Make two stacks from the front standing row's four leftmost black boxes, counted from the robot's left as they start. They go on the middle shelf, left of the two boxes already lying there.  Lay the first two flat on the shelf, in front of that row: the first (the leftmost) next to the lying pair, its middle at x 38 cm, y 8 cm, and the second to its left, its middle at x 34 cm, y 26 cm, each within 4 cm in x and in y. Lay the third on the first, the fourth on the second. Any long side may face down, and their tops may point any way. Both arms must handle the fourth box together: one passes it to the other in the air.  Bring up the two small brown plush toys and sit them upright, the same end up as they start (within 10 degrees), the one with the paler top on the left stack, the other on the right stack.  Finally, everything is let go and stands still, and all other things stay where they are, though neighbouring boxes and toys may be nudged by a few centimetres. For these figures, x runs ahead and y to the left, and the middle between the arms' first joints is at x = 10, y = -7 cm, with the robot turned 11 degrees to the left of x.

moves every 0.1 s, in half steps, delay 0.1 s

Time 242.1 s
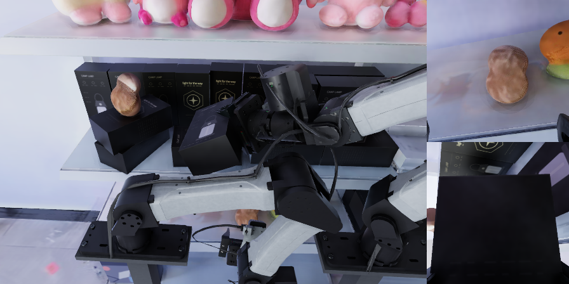C536 R506588381438538569540591486065 L522676370504526596599512493098

R515536564503526493490
R513530567503526495490
R509522565501524496490
R501512569504522497490
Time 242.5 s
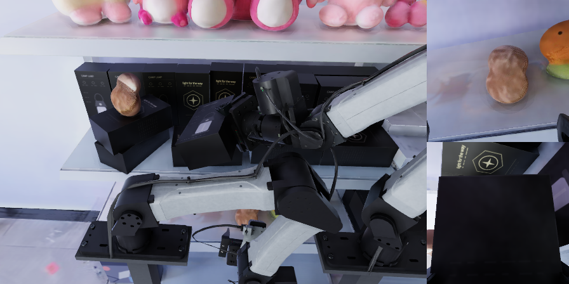C536 R507593388447538575540590483065 L522676370504526596599512493098

R489498571506520501490
R480482574509520507490
R477480571509520507490
R482486564509518505490
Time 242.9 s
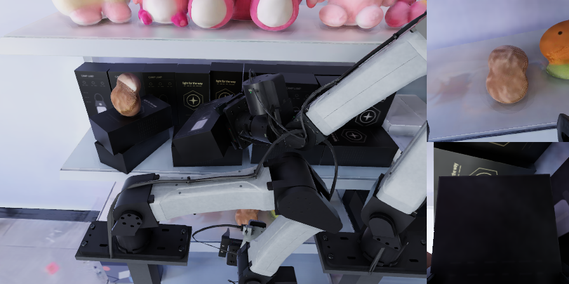C536 R504594396452535580538591483065 L522676370504526596599512493098

R485490555507516505490
R493490544505514503490
R494490539505512503490
R492488540505512503490
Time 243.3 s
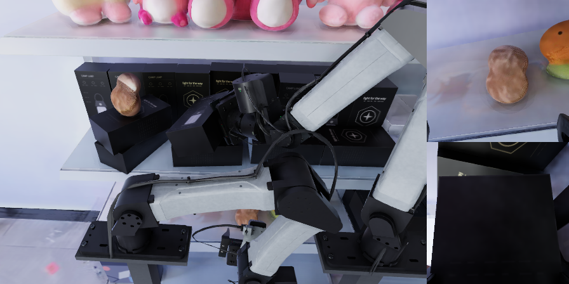C536 R502595400455533583536592483065 L522676370504526596599512493098

R491490542505510503490
R491492542505510503490
R490492540505510503490
R490492540505512503490
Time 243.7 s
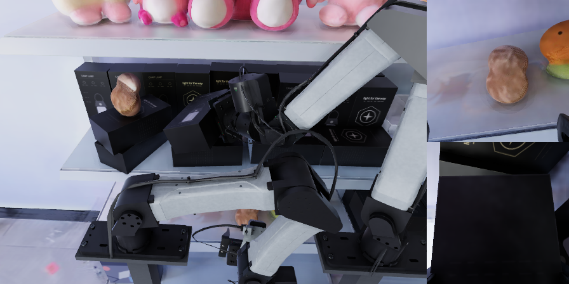C536 R501595403457532585535592483065 L522676370504526596599512493098

R494492535504510501490
R497490531504508501490
R498490527502506502490
R498490525502506502490
